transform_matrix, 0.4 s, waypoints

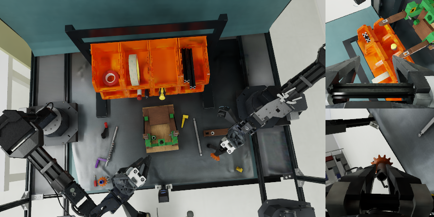R -187 -227 156, -49 63 -61, 35 -50 -80, 15. L -198 50 321, 63 -67 -40, -7 46 -88, 55. Camera -198 -10 1043, 22 -1 -98, -8 -100 0
right matrix: 0.801 0.347 -0.488 -0.187 0.598 -0.497 0.629 -0.227 -0.024 -0.796 -0.605 0.156; gripper: 0.015
left matrix: -0.774 -0.069 0.630 -0.198 -0.583 0.465 -0.666 0.050 -0.247 -0.883 -0.400 0.321; gripper: 0.055

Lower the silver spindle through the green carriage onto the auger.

right matrix: 0.849 -0.259 -0.460 -0.201 0.271 -0.534 0.801 -0.124 -0.453 -0.805 -0.383 0.224; gripper: 0.000
left matrix: -0.679 0.479 0.556 -0.217 -0.308 0.502 -0.808 0.060 -0.666 -0.720 -0.193 0.319
